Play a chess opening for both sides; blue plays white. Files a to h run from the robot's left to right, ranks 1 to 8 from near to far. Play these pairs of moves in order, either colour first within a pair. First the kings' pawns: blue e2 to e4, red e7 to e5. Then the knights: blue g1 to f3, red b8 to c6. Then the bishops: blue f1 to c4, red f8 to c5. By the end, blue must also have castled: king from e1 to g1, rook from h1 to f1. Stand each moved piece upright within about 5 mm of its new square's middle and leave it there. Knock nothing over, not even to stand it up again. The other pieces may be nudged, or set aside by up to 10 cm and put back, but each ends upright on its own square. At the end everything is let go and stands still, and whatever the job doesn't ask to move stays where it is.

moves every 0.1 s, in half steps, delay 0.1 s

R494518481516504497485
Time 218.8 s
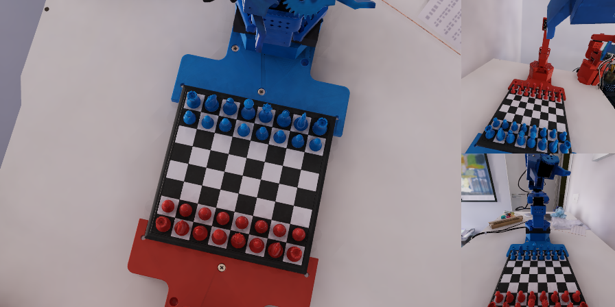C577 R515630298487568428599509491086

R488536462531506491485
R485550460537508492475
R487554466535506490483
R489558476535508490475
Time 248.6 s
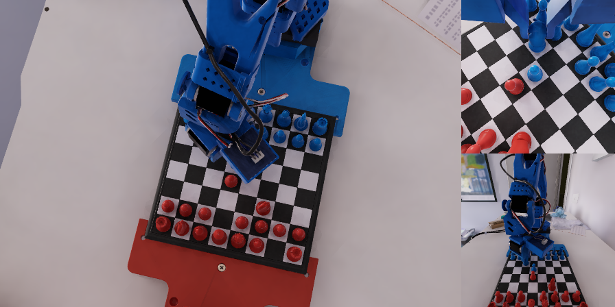C577 R500675289500600499422500437012

hold
hold
hold
hold
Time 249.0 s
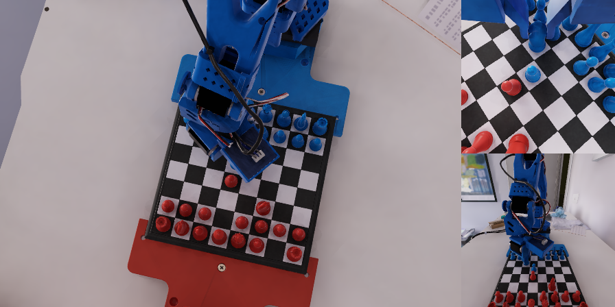C577 R500675289500600500422500437012

hold
hold
hold
R500500500502500500514
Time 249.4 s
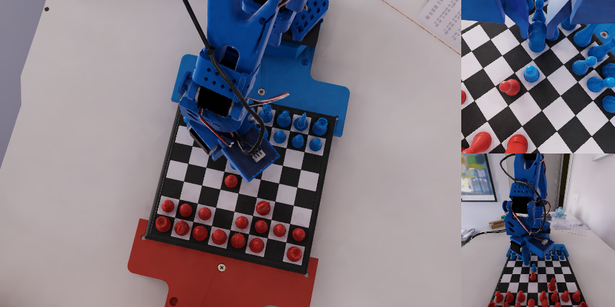C577 R500675289501600500422501437012

R500500500502500500506
R502482500
R502462502500498500500
R502468518500500500495
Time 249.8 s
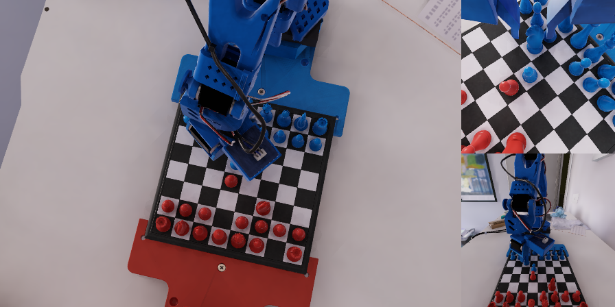C577 R501672289501600500422501437018

R502484530500502500495
R505492534
R502494520
R502498518504500499500
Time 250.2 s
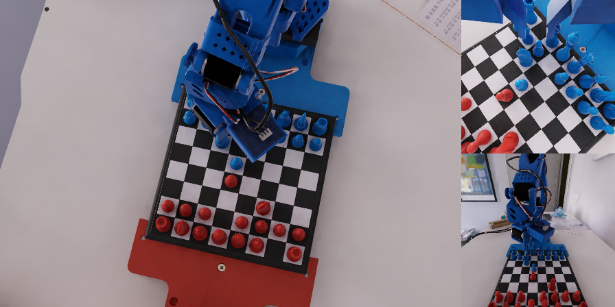C577 R502669294500600499421499438013

R502500520
R502500520
R502498518
R502498518
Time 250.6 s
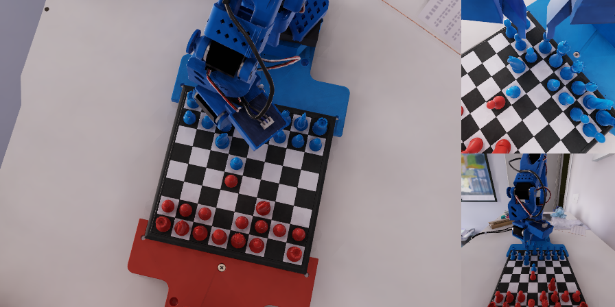C577 R502669297500600499421499439013

R504500520504500499500
R503500516
R502500510
R499500506
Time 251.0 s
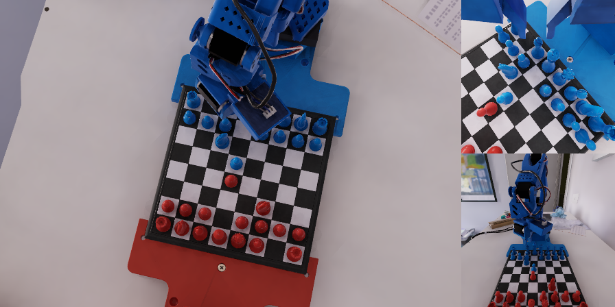C577 R503669299500600499421499439013

R499500504
hold
R501500504
R501500504
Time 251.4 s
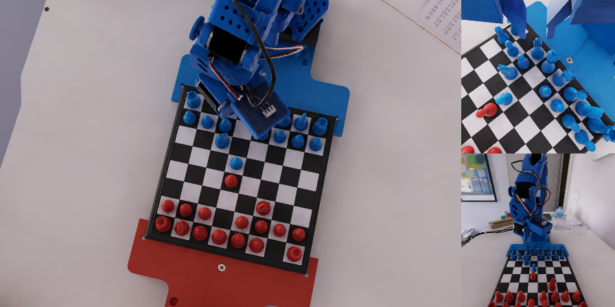C577 R503669299500600499421499439013

hold
hold
hold
hold
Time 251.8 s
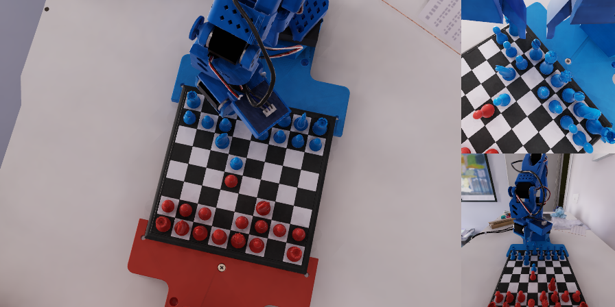C577 R503669300500600500421500439013

R500510500
R498518500
R498528500
R498532498
R497520497
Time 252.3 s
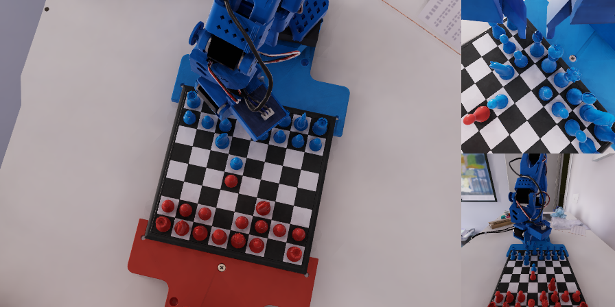C577 R502674299500600500421500439013

R494508493498500500500
R494502493497500503495
R496500493497502503495
R497500495497500503495
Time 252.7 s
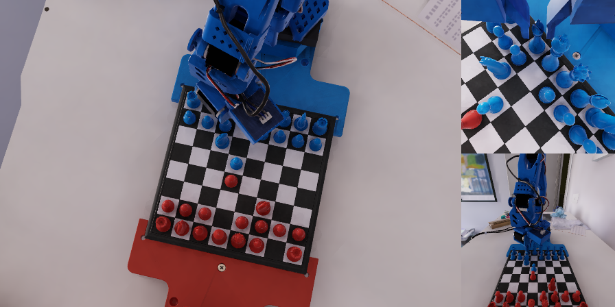C577 R502675300501600501421502439009

R497500495497500503495
R497500497498500500495
R497500497498500500495
R499500496498500500495
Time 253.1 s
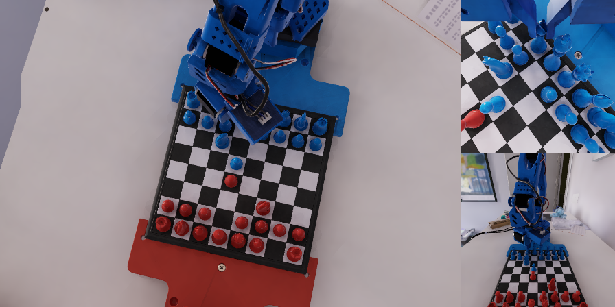C577 R502675299501600501421501439006

R500500498498500500507
R500486498
R500472498
R500452500
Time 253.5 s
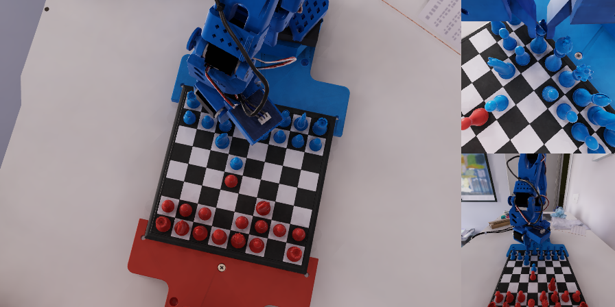C577 R502673299500600500421500439006

R502436502
R500460500
R500490500
hold
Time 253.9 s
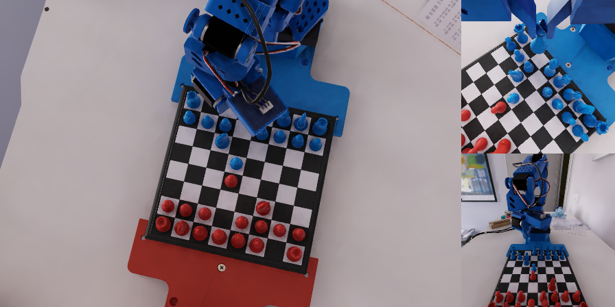C577 R501664299500600499421499439006

hold
R503500503
hold
hold
hold
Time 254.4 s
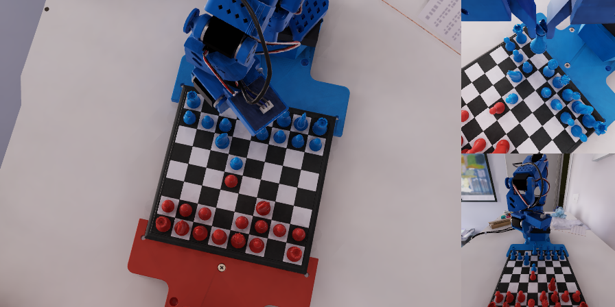C577 R502664299500600500421500439006

hold
R517504476
R532508450
R527506455498496500500
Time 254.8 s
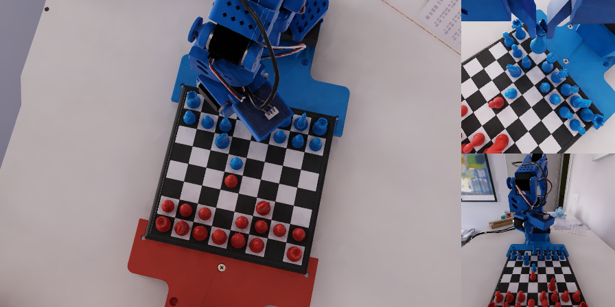C577 R505665295501600501421501439006

R528514457
R531522452
R525518462
R520516469
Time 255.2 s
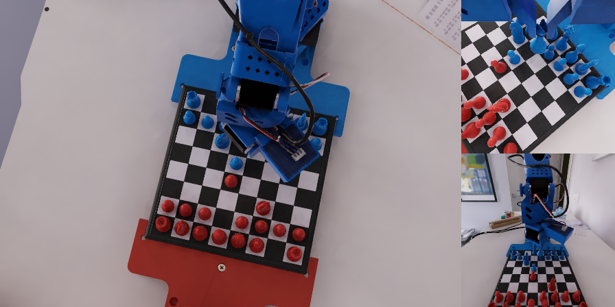C577 R510668287500600501422501437006

R518518471
R515518476
R512514481
R509510486
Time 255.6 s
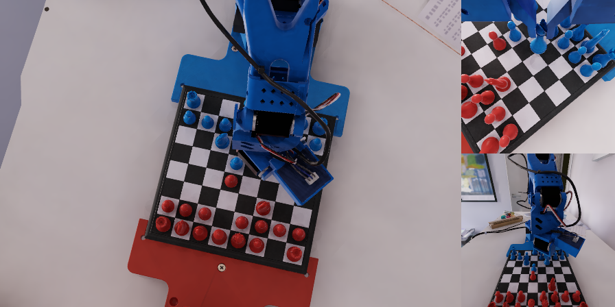C577 R513671282500600501422501437006

R509508486
R507508486
R505512493
R502514498500502500500
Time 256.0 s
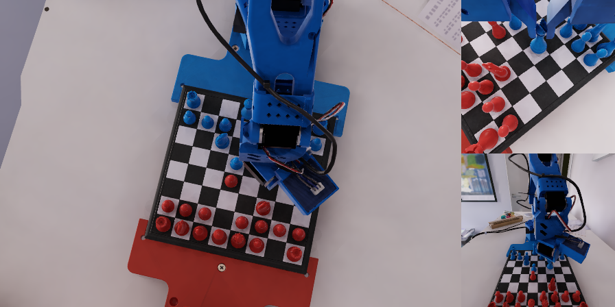C577 R515673280500600500422501437006

R502514502
R502508500
hold
hold
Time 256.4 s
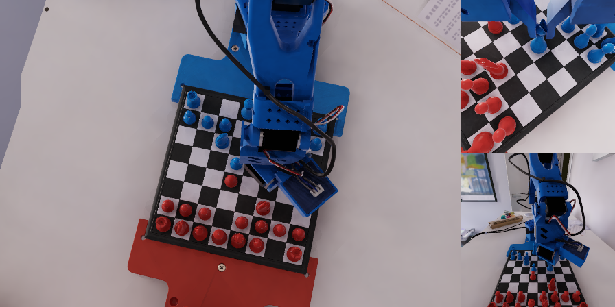C577 R515675281500600501422501437006

hold
R502500498498502500514
R500500500500500500507
R502480502
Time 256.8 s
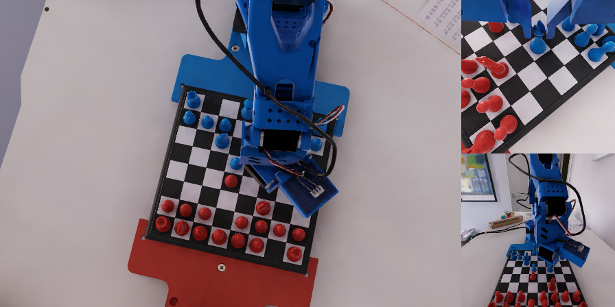C577 R515675280500600501422501438012

R505458505500498500500
R481458490
R459466470502498500500
R456472467
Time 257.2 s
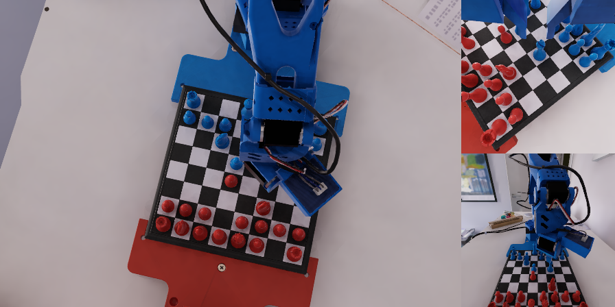C577 R513668278500600500423500437013

R456490465500496500500
R450502460502494500500
R455502463
R463504469500498500500
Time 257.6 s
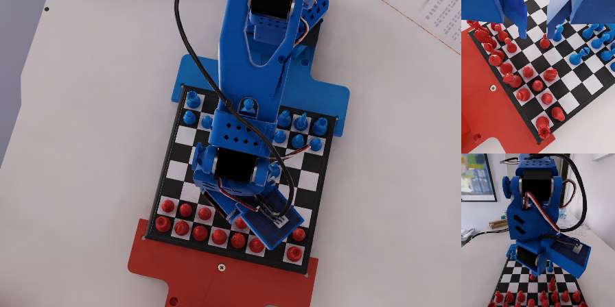C577 R503666269501600500424501435013

R468506476500496500500
R471506482
R476502485
R483502489500496500500
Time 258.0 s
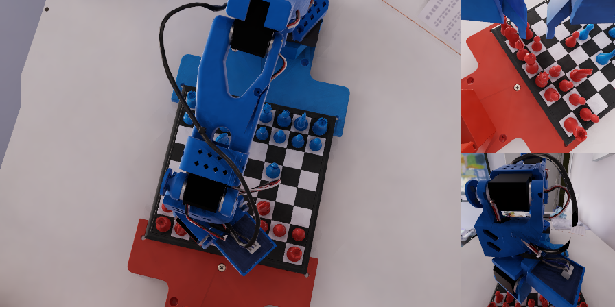C577 R497667264501600500425500434013

R486502493
R486502493
R487500495
R492506500
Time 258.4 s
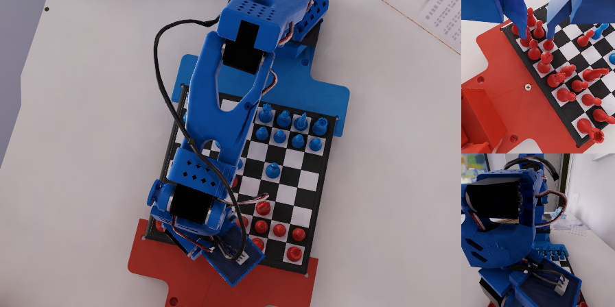C577 R495668262501600499426500433013

R497510503
R496510501
R496506501
R496500501
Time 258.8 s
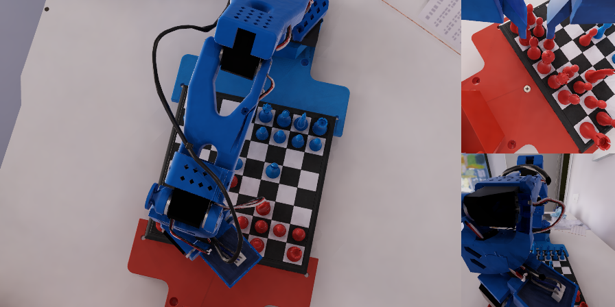C577 R495670262502600501426502433013

R496498501
R496498501
hold
R496500501
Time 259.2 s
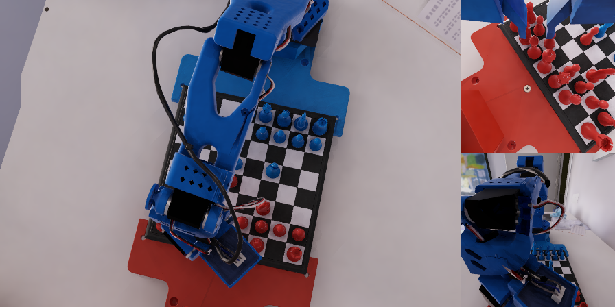C577 R495670262501600501426502433013

hold
hold
hold
hold
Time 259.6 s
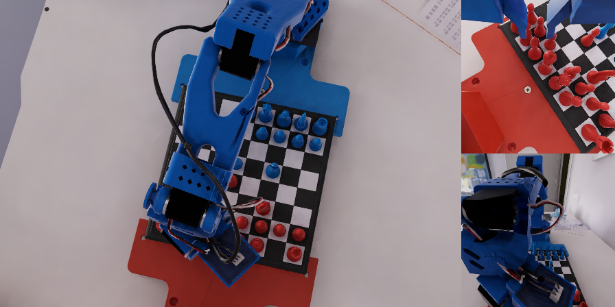C577 R495670262501600501426502432013

hold
R498504500
R500512500
R498522498
R497528497498500500500
R495520497498500500500
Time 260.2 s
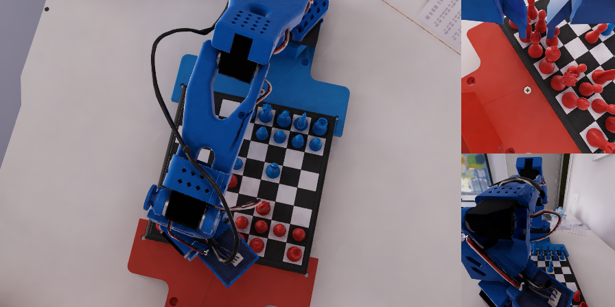C577 R494674262501600499426500432013

R498508500502500500500
R500504500502500500495
R500500500502500500495
R500500500502500500495
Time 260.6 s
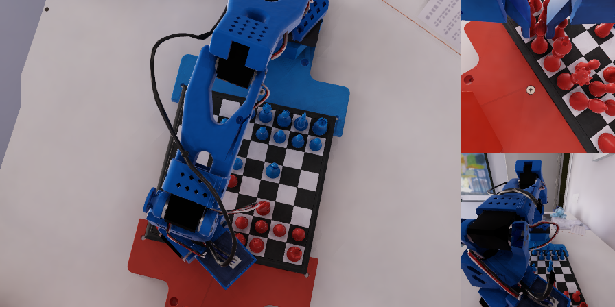C577 R494675262501600499426500432007

R500500500500500500495
R500500502502500500495
R500500500502500500495
R500500502502500500495
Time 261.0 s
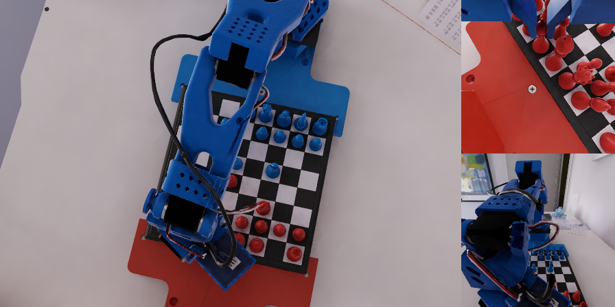C577 R494675262501600500426501432005

R500500502500500500507
R500484498
R499470496498500500500
R499454494
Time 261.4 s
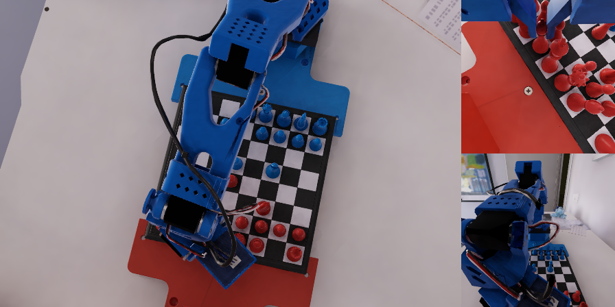C577 R494673262502600501426502432006

R499446496
R500468498
R500490498
hold
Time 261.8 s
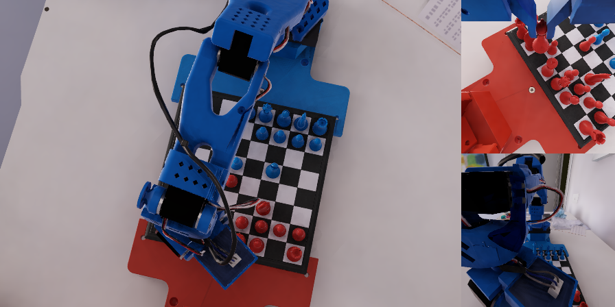C577 R494667262501600500426501432006

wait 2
R525476511
R552454524498498500500
R562480530
R560512532
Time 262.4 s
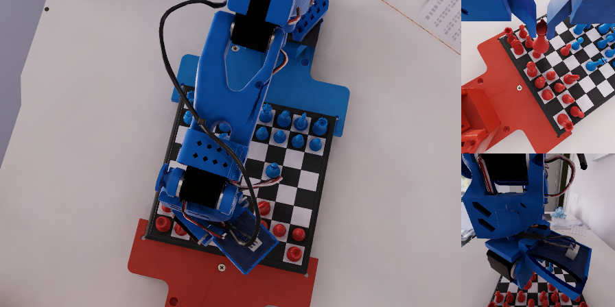C577 R500661265501600500427501431006

R545520529
R538524523
R535530521498500500500
R533528520
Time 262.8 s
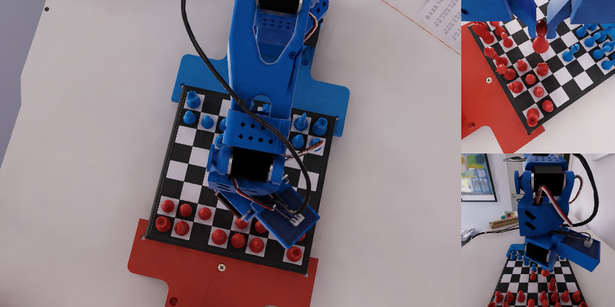C577 R509666272501600500428501431006

R525520513
R515510505
R508512500
R504518499
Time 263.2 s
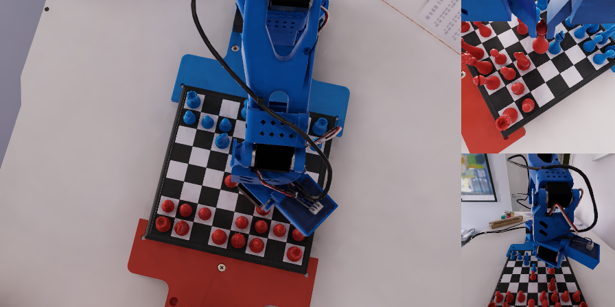C577 R513669274500600500428500431006

R502520502
R502518502502502500500
R504514499
R503514497
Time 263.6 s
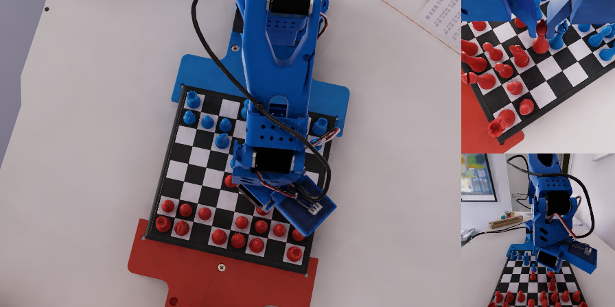C577 R513672275501600501428501431006

R502516498
R502512498
R503504497
hold
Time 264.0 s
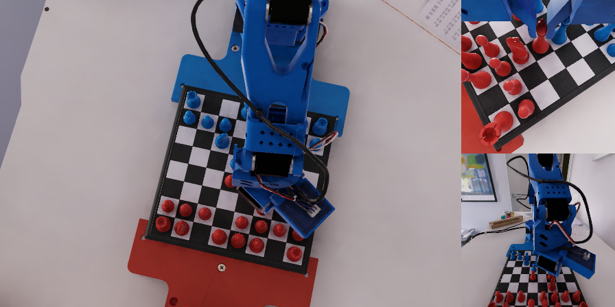C577 R513675274501600500428501431006

hold
hold
hold
hold
hold
